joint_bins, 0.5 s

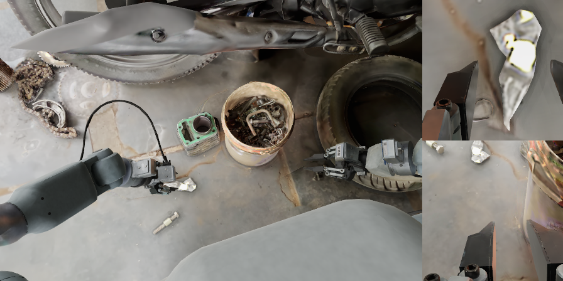R joints -38 -5 -58 110 40 25 -18, 229 -263 261, 32 69 -65, 91 -42 0, 22. L joints 5 -50 84 -80 -26 4 29, 329 80 63, -10 -49 -87, -98 21 0, 47. Camera 111 35 1190, 26 -8 -96, -31 -95 0

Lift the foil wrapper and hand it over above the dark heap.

128 128 128 128 128 128 128 56 135 128 123 132 133 126 129 121
